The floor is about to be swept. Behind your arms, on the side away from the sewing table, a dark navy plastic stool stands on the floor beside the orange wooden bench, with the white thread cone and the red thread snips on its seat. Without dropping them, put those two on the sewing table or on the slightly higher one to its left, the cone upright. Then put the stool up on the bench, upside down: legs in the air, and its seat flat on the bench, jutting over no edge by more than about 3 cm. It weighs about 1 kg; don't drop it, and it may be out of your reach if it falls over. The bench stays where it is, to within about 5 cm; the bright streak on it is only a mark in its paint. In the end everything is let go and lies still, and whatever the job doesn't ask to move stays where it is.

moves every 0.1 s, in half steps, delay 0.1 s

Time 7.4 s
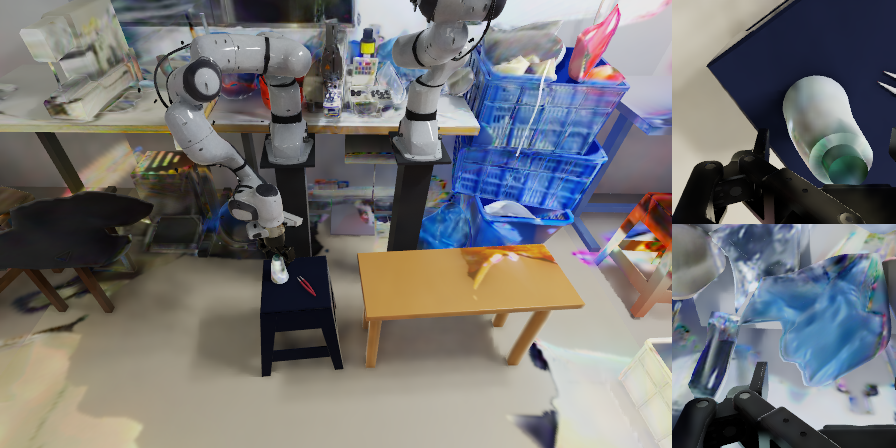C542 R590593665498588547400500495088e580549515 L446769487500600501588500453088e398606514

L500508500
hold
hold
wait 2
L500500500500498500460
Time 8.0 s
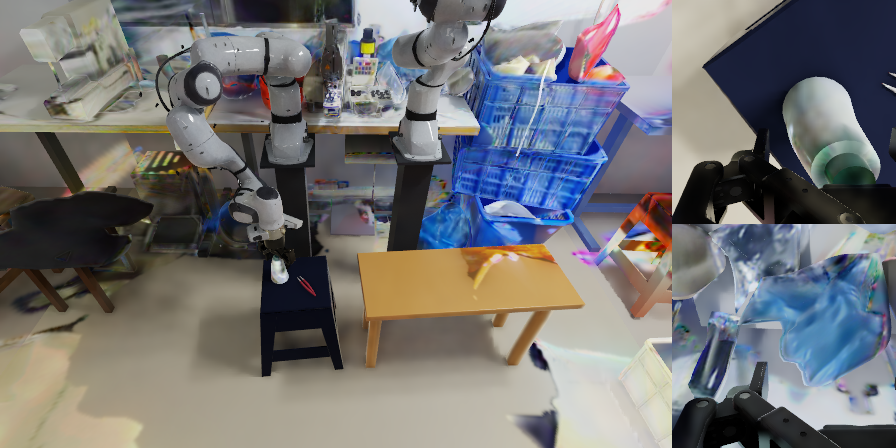C542 R590593665498588547400500495088e580549515 L446770487500600501588500453088e398608514

L500500500500498500460
L500500500500500500460
L500500500500500500460
L500500500500500500460
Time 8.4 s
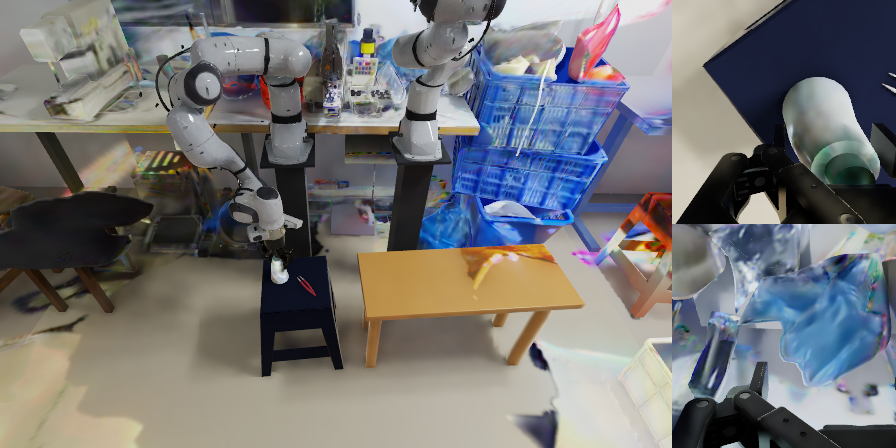C542 R590593665498588547400500495088e580549515 L446770487500600501589500454056e398608514

L500500500500500500460
L500500500500500500460
L500500500500500500460
L500500500500500500460
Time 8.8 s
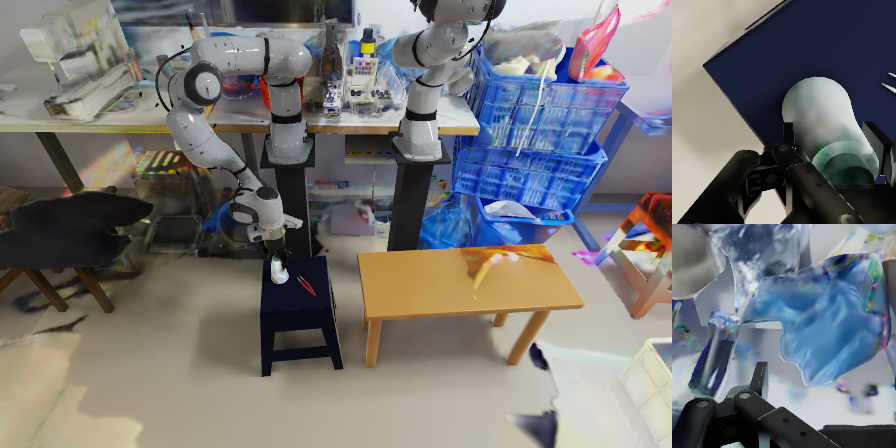C542 R590593665498588547400500495088e580549515 L446770487500600501589500454054e398607515

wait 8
L500480500
L500458500
L496416500
L494392500
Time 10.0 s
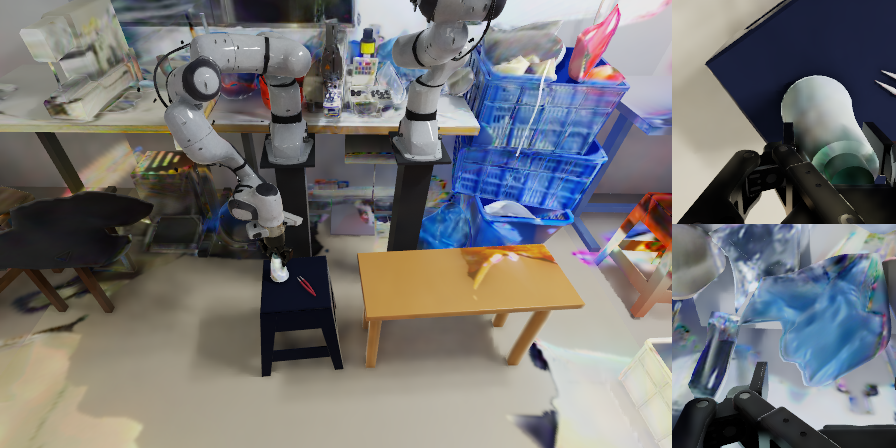C542 R590593665498588547400500495088e580549515 L446764486501600500589499454054e398602515

L466378500500510502490
L442378500500518502490
L414390498500524500490
L406400498502526498490
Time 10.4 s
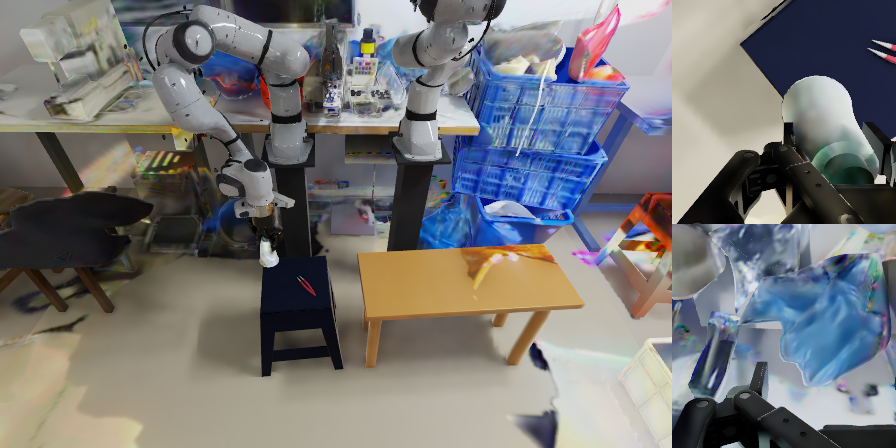C542 R590593665498588547400500495088e580549515 L434737485499600500582500443054e396577524

L399408494502526498490
L405408492500526498490
L404406498500528498490
L402406502502528498490
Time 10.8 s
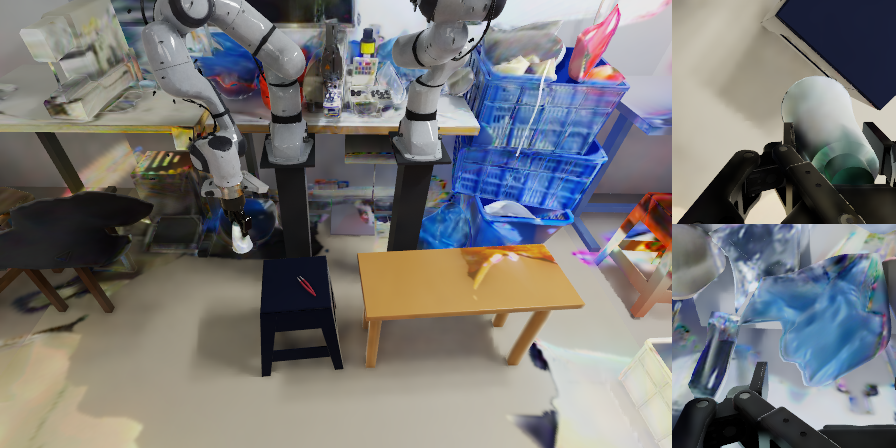C542 R590593665498588547400500495088e580549515 L412718484500600499569500427054e397558539

L403408512502528498490
L405410518502528500490
L406412532500526500490
L404414540500526498490
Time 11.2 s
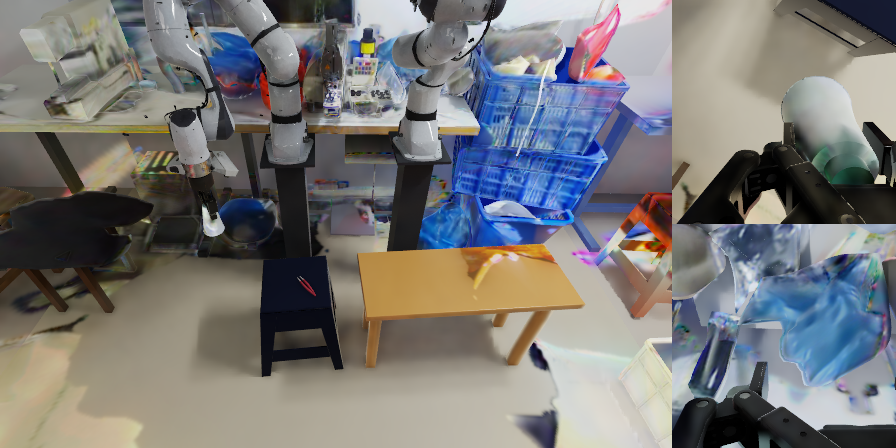C542 R590593665498588547400500495088e580549515 L391700487499600500552500414054e402544554

L405418554500526498490
L410422560502526498490
L414426570500524498490
L419430575500524498490
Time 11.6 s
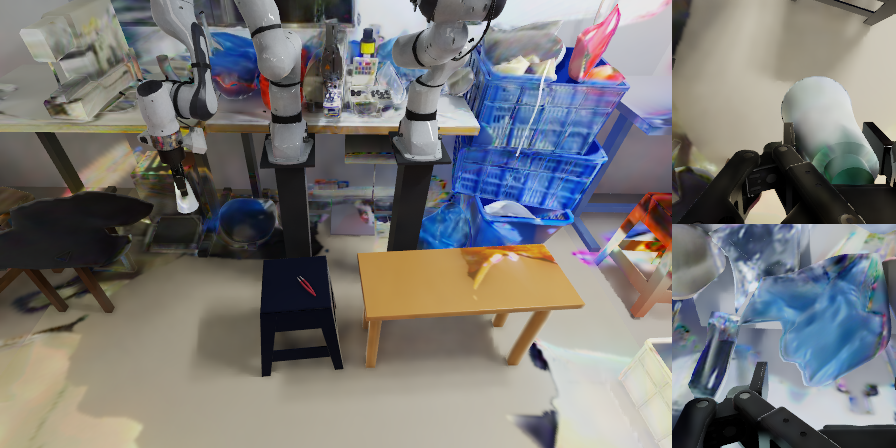C542 R590593665498588547400500495088e580549515 L373685498500600500536500407054e410535566

L421436587500522498490
L424438589500520500490
L422438589500522500490
L422440591500522498490
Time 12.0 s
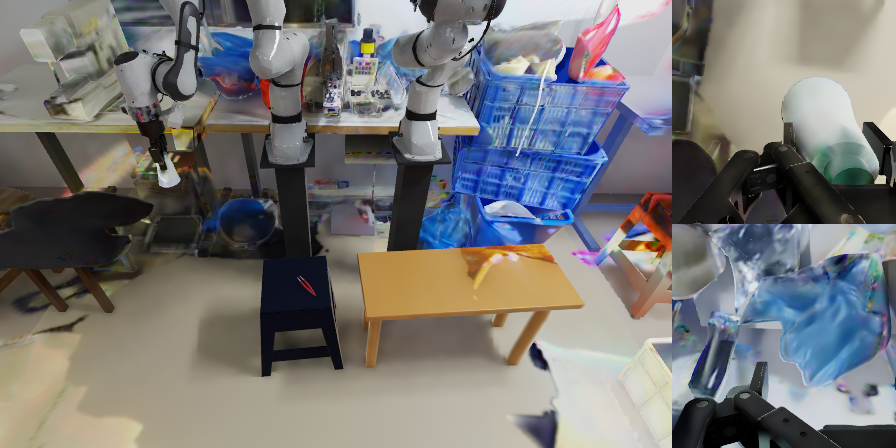C542 R590593665498588547400500495088e580549515 L353671520499600500516500401054e422528573

L426442591500522498490
L426444595498522500490
L436448602500520500490
L441450608500520498490
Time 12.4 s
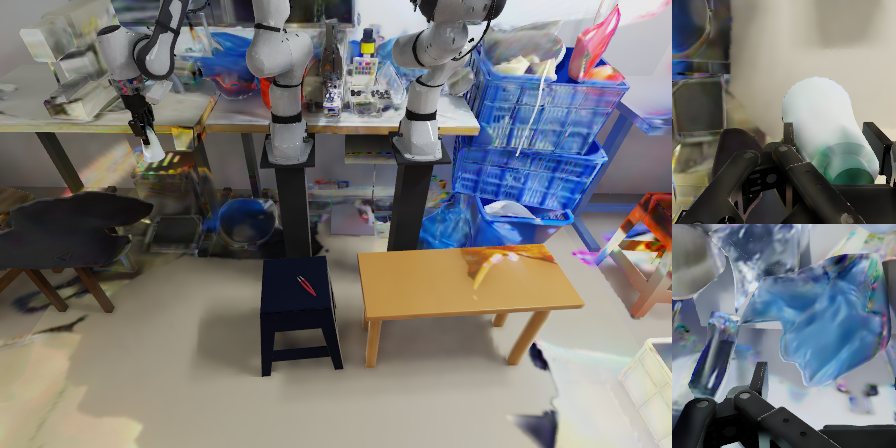C542 R590593665498588547400500495088e580549515 L338660541499600500500500400054e428526575

L449456615500520498490
L456460619498520500490
L470468624498520500490
L476470626500520500490
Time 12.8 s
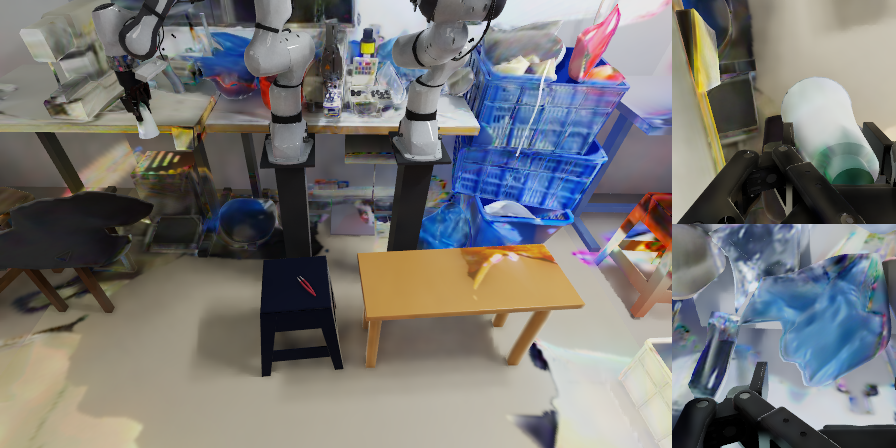C542 R590593665498588547400500495088e580549515 L328652567500600500484500401054e430525578

L486478629500518498490
L492484631500516500490
L502490632498514500490
L508494630498514500490
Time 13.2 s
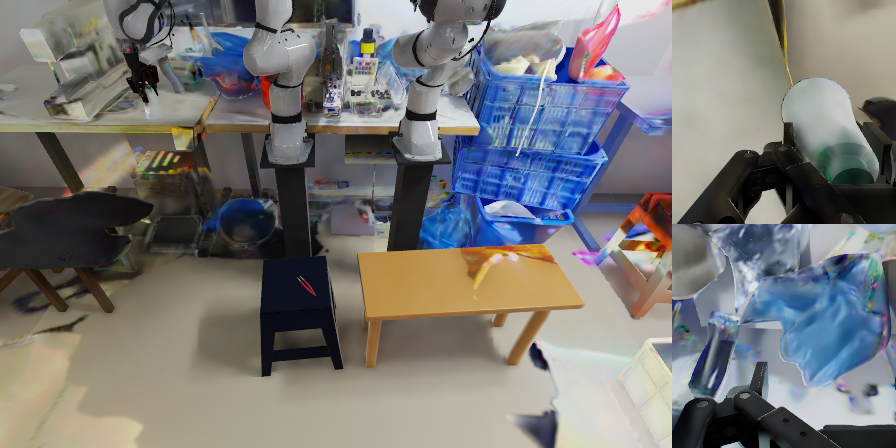C542 R590593665498588547400500495088e580549515 L327648596500600501471500404054e431525583

L512496629498514500490
L510498632500514500490
L510500632500514500490
L510498632500514498490
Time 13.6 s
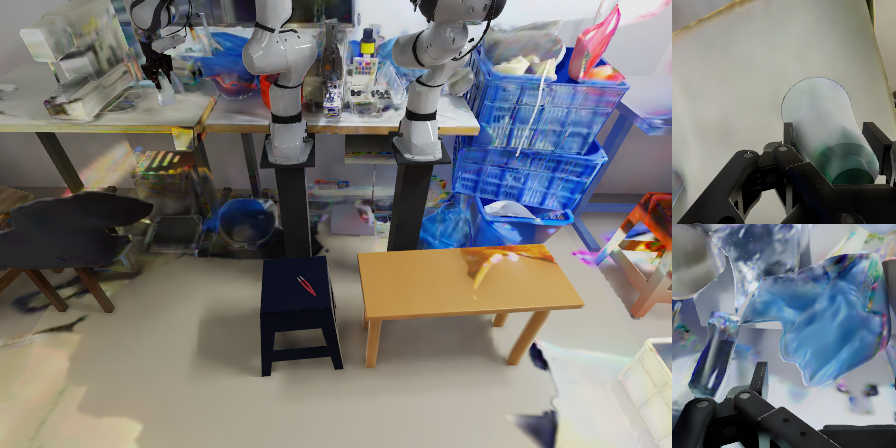C542 R590593665498588547400500495088e580549515 L330648624500600500460500408054e431527591

L509508614498512500490
L506518594500510500490
L501548546
L497564516
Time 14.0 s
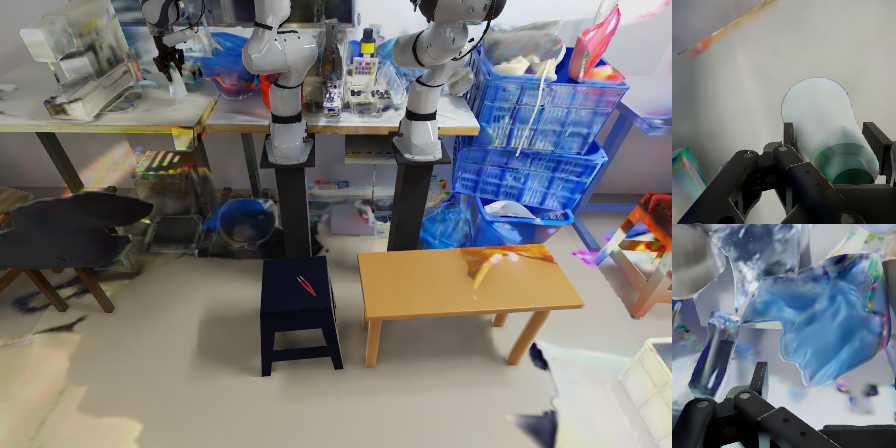C542 R590593665498588547400500495088e580549515 L333652644500600500453500412054e429530600

L494558496
L496540502
L496522504
L496520500
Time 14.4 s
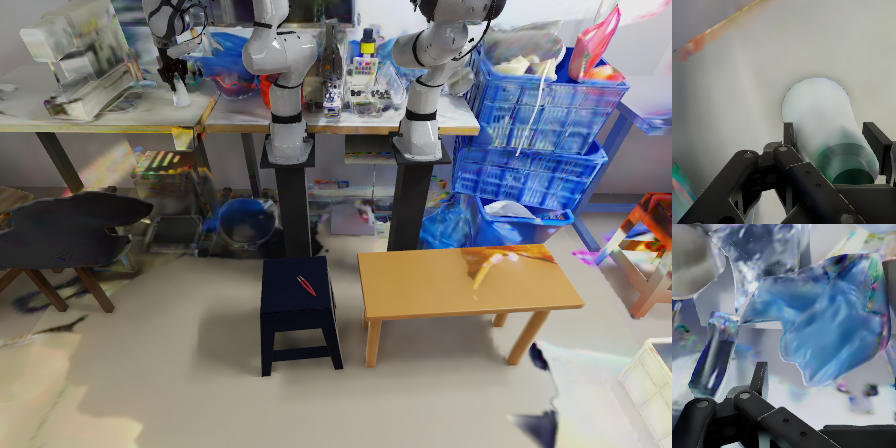C542 R590593665498588547400500495088e580549515 L333662643500600500454500411054e427533605

L496512500
L496508500
L496508500
L498508500
L498508500
L498508500
L498508500
L498508500
L498508500
L498508500
L498508500
L498508500
L498508500
L498506500498500500523
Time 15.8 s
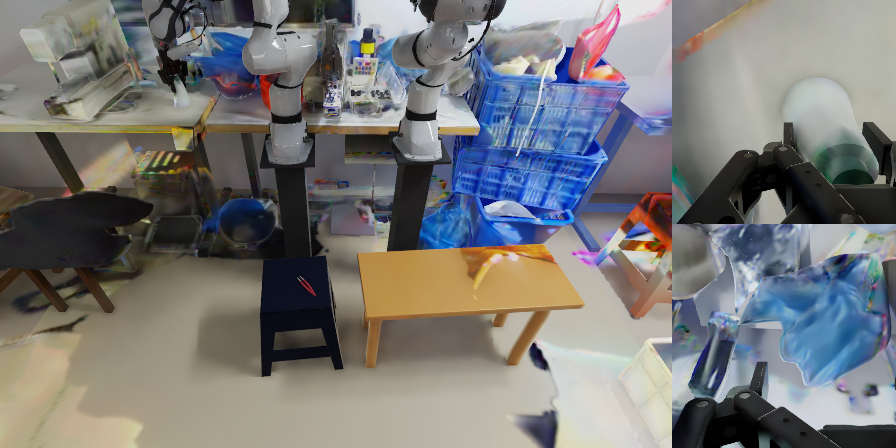C542 R590593665498588547400500495088e580549515 L333662643500600500454500411054e426534606

L498504500498500500523
L498502500498500500524
L496498500500500500516
L496474500500500500507
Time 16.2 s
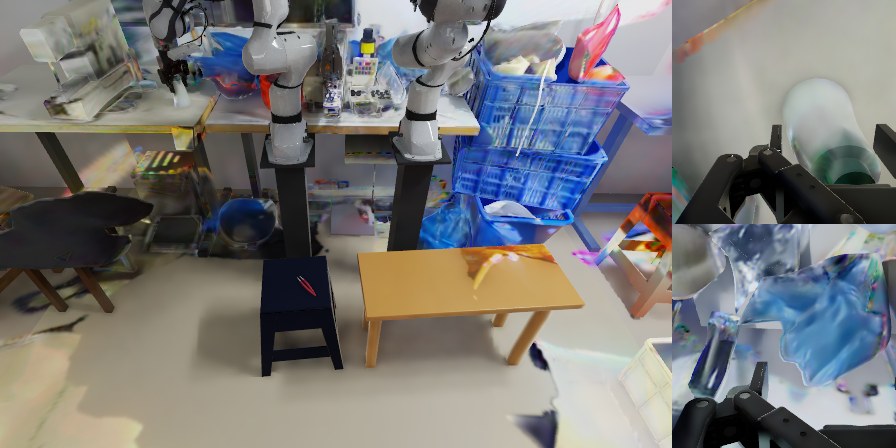C542 R590593665498588547400500495088e580549515 L333662643500600500453500411078e427533605

L498454498
L500412496
L502388494
L497408448498490500500
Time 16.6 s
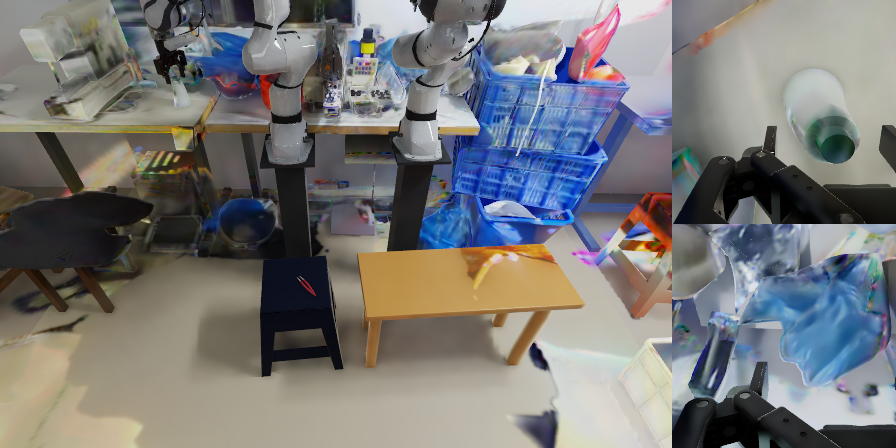C542 R590593665498588547400500495088e580549515 L332647643500600501453501412077e429530598

L490442400498480500500
L485492361498476500491
L485508363500476500491
L483518363500474502493
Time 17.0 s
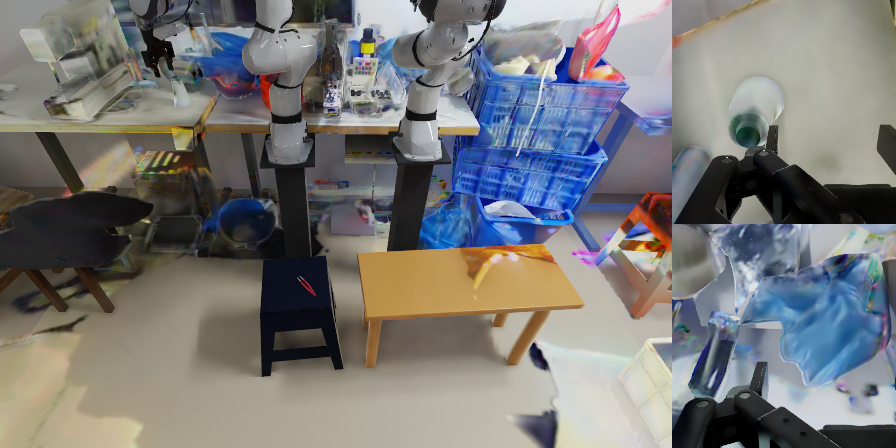C542 R590593665498588547400500495088e580549515 L330641619501600500469500405068e433525586

L481518363500474502500
L487516363500474502500
L489516364498474500500
L497522366498474500491
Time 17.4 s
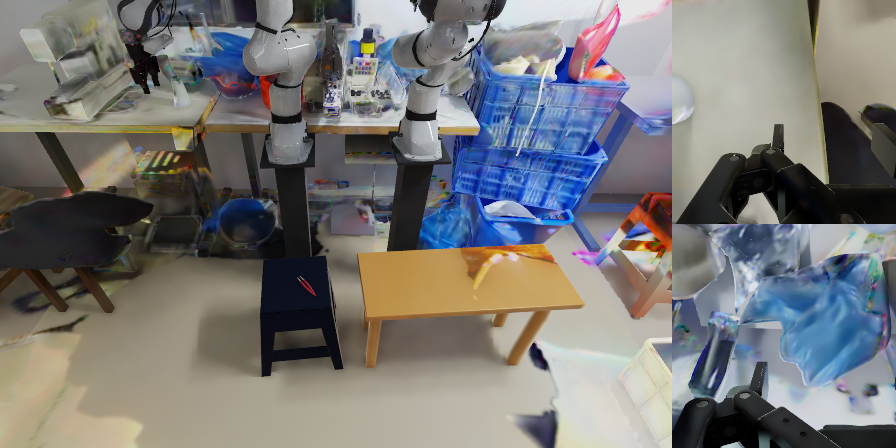C542 R590593665498588547400500495088e580549515 L327645589501600500490500401067e432525579

L501526364500472500491
L513534365500468502493
L521538366500466502500
L534542376498466500500
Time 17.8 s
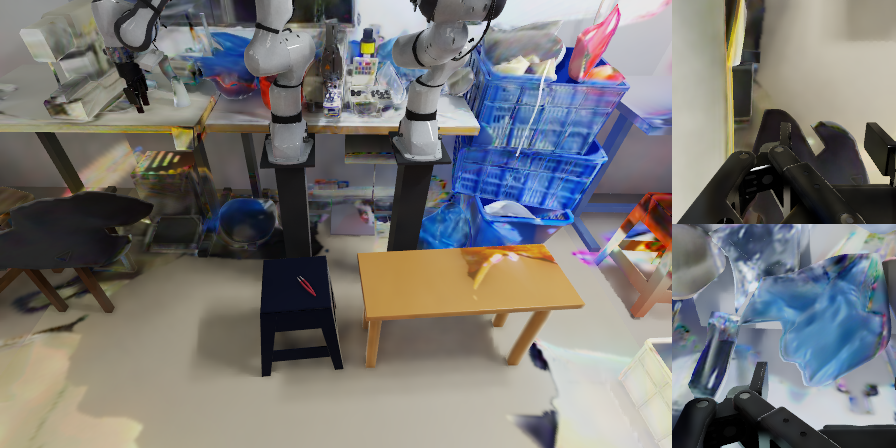C542 R590593665498588547400500495088e580549515 L330651561500600501514500401058e431525576

L540546375498464500500
L551550383498462502500
L559554386500462502500
L569556393500462500500
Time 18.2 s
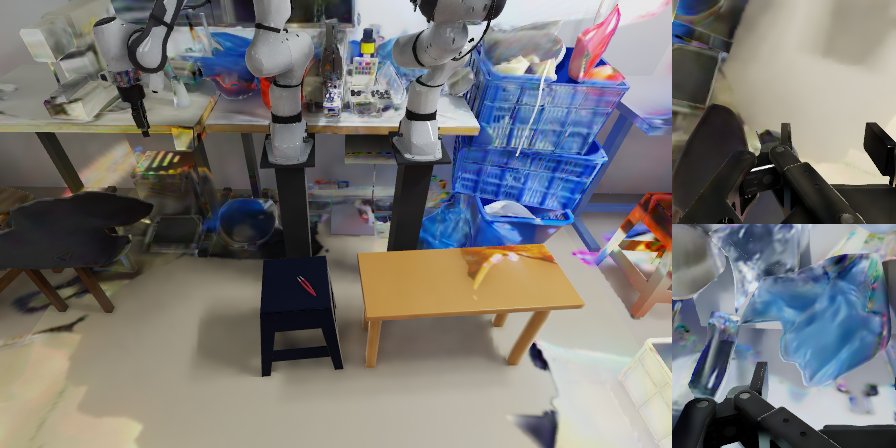C542 R590593665498588547400500495088e580549515 L341661535500600500541500409057e427526574

L572558397498462500500
L574560403498462500500
L578560405500462502500
L582562407500462502500
